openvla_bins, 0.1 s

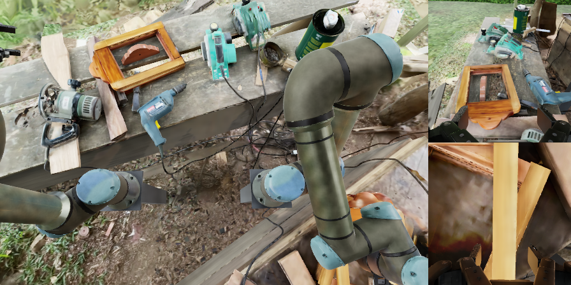R 452 367 814, 0 27 96, -100 -3 1, 63. L -616 -317 753, 72 -13 68, 39 89 -24, 88. Camera 1007, 1 -26 -96

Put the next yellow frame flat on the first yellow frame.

128 129 131 128 128 128 183 128 128 128 128 128 128 255
